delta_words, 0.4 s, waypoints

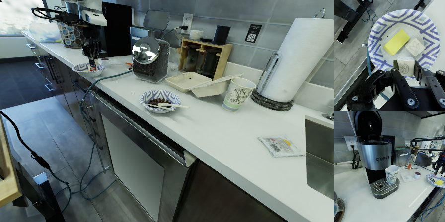R -345 211 695, -14 99 0, 5 1 100, 31. Camera 282, 5 56 82, 100 -10 0

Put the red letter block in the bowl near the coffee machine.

R right 1 down 28 away 3 tipaway 1 tipright 1 close 31
